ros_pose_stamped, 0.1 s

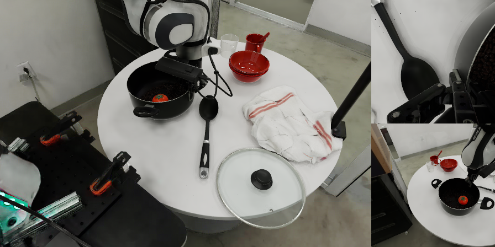R 545 -42 86, -1 0 -100, -11 99 0, 4. Camera 72 -403 628, 51 41 -76, 61 -79 -2
pose: {position: {x: 0.5448, y: -0.0421, z: 0.0861}, orientation: {x: 0.056, y: -0.998, z: 0.001, w: 0.005}}
gripper: {position: 0.0037}

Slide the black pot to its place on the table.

pose: {position: {x: 0.5434, y: -0.0377, z: 0.0785}, orientation: {x: 0.053, y: -0.999, z: 0.001, w: 0.000}}
gripper: {position: 0.0000}
